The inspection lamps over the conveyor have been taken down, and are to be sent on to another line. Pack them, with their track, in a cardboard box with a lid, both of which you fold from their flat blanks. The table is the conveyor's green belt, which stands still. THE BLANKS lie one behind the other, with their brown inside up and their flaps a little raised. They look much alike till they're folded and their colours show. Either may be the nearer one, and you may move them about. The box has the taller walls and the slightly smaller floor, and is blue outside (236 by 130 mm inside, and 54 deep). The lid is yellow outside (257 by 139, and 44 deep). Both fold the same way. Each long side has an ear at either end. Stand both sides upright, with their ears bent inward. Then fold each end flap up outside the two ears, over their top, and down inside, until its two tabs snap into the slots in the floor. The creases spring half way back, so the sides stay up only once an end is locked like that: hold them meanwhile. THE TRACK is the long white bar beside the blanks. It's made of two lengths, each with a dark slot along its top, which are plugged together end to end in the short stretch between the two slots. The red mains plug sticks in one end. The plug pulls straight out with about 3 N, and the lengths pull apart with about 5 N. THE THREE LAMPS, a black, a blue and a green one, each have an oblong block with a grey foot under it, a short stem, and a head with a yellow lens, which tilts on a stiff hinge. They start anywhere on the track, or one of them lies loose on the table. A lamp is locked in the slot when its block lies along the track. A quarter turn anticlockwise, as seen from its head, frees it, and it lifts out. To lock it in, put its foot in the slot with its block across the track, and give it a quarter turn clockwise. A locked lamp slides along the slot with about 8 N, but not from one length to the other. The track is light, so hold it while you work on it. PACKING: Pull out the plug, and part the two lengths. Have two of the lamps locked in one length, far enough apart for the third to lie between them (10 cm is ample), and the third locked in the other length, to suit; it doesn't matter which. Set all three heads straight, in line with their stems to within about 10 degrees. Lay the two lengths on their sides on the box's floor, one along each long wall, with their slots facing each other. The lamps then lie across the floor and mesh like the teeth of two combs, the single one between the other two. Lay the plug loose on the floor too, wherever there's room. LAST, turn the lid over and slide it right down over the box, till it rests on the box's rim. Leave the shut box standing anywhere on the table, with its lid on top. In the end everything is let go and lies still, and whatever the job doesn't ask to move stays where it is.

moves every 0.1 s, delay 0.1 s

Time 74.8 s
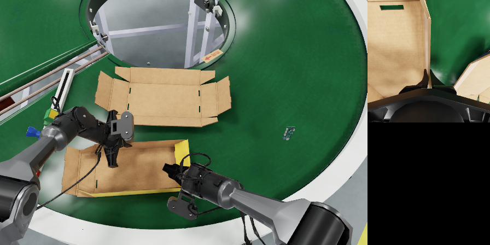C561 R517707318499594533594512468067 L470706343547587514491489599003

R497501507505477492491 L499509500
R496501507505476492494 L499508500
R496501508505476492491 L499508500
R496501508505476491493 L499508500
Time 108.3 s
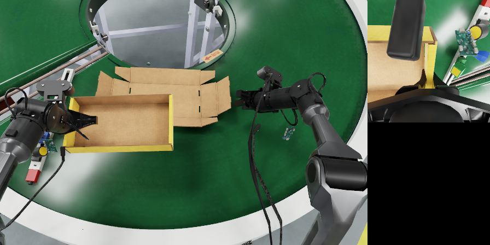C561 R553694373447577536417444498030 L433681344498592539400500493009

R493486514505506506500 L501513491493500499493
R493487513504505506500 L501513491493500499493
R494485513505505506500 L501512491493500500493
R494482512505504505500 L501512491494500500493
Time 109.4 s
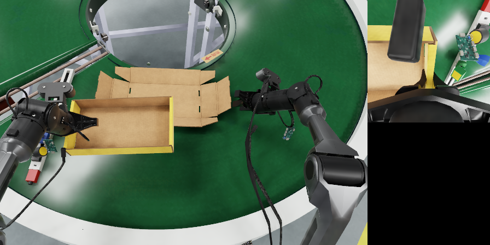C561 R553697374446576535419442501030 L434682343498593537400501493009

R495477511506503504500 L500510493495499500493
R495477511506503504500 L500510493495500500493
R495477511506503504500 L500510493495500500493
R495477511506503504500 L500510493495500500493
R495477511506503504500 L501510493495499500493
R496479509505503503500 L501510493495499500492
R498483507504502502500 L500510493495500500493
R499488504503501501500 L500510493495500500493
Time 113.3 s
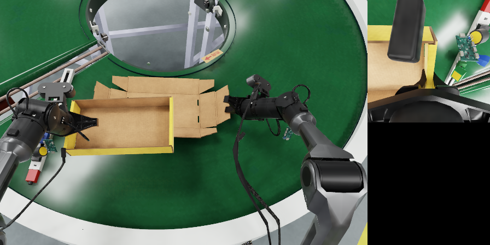C561 R545698367445573540421439501002 L434682343498593537400501493009

R497500465 L500509493495499500493
R497500463500497500499 L500510493495499500492
R497501460 L500510493495500500493
R497502463499497500499 L500509493495500500493
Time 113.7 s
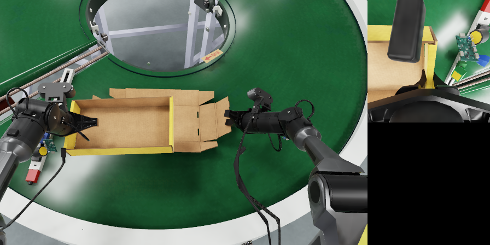C561 R544698356444573539421439500002 L434682343498593537400501493009

R497503462499497500499 L500510493495500500493
R496504459499497500499 L500510493495499500492
R497504462499497501499 L500510493495499500492
R496505461498497501499 L500510493495499500492
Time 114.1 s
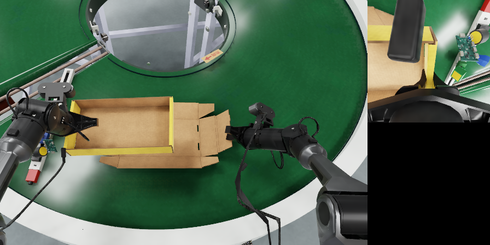C561 R544697344444573538421439499002 L434682343498593537400501493009

R496506459498497501499 L500510493495500500493
R496506462497497501499 L500509493495500500493
R496506460497497501499 L500511505495493500493
R496507458497497501499 L500511518495486500493
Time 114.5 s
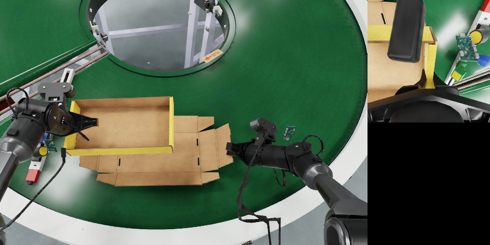C561 R543697332443573538421439498002 L434682343498593536400501492009

R496507461497496501499 L500511521495484500493
R496509469497497501499 L501509526495482500493
R497510474496497501499 L501508530496480500493
R497509482496497501499 L501506520496485500493
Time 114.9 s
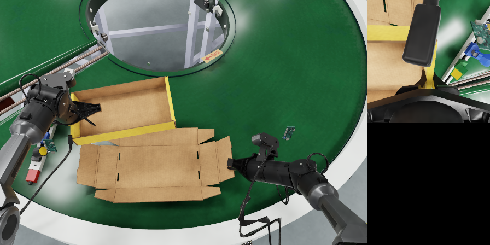C561 R543697322443573538421439497002 L434684354492594534404502472009

R498509488496498501529 L500506522497483501493
R498508492496498501529 L500504526497481501492
R498508493496497501518 L500503519497484501492
R498508494496498501500 L499506520499483500493
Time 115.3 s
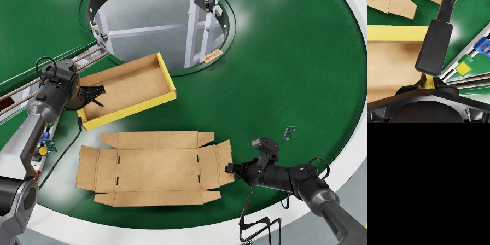C561 R543697321443573538421439497030 L434686365486594532411503454009

R498508493496498501500 L499509524501481500493
R503502491496498501500 L498519522502477500493
R508496488496498501500 L497529515501475500492
R510493485495498502500 L497536506497481501493
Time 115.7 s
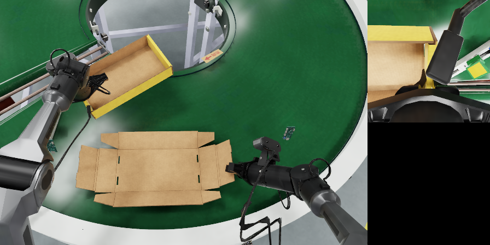C561 R545695321444573540420440497030 L434694373481593530424505436009

R509492484495497502500 L498537503495487502493
R506495487495497502500 L498526500495493502493
R502485492495497502500 L499513498496497502493
R500474496495498502500 L499504496497499502493
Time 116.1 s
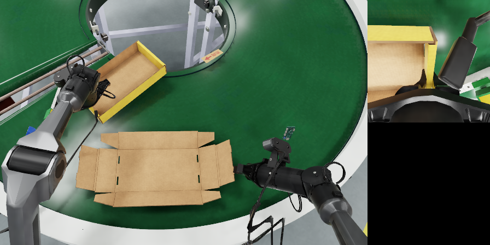C561 R548690319444572540420440497030 L434707374478595522431501427009

R499480496495498502500 L498496496
R499494495494498502500 L498499494497499503493
R499505495494498501500 L498502492496499503493
R499508496495498501500 L498500493497499503523
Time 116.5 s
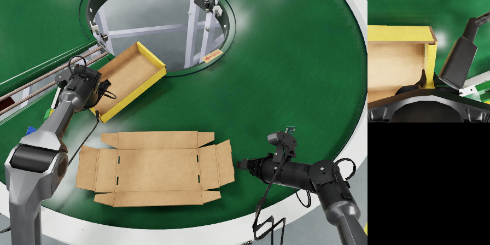C561 R548683318443572539421439497030 L434708375478595522431501427009

R499508497495499501500 L497495494498499503523
R499507497495499501500 L497493494498500502516
R499507497495499501500 L497492494
R499506497496498501500 L500483492
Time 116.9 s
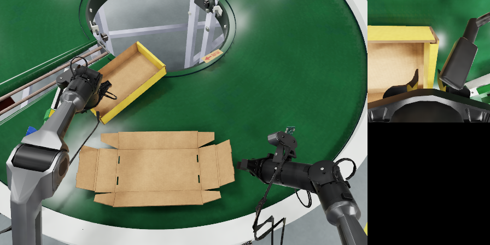C561 R548683318443572539421439498030 L434709375478595522432500427030

R499505498497498501500 L504473490499500502500
R499504498497498501500 L506467488501500502500
R499504498497498501500 L507466487502500501500
R499504498497498501500 L506468488503500501500
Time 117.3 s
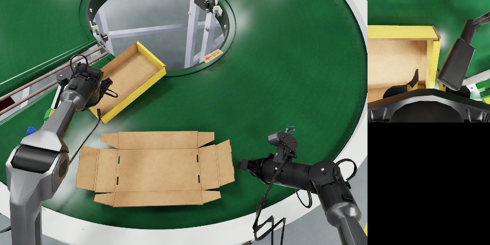C561 R548682318443572540420439497030 L436703376478594525431503428030

R499505498497498501500 L501479487
R500505498497498501500 L500484488
R500506499497498500500 L500485489500500502500
R500506499497498500500 L500484489
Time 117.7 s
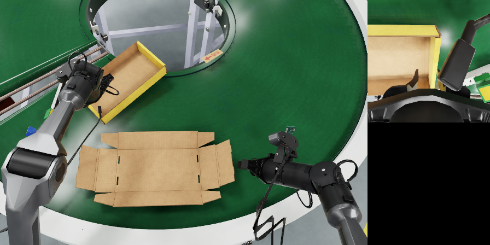C561 R549682318444572541420440496030 L438699375479594528431506428030

R499506499496498501500 L500482489500499502500
R499506499496498501500 L500483490501499502500
R500506498496498501500 L500484489
R499506498496498501500 L499485490500500502500
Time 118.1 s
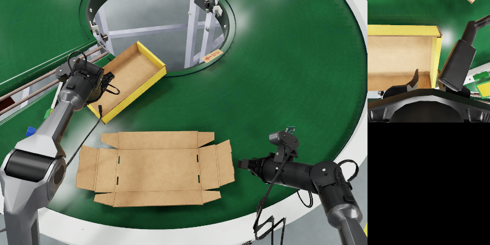C561 R549681319444572541420440496030 L439696375480593530431508428030

R499507498496498501500 L498488491
R500507498496499501500 L497491491
R500507498496498501500 L497493491499500503500
R500507498496498501500 L496493491499500503500
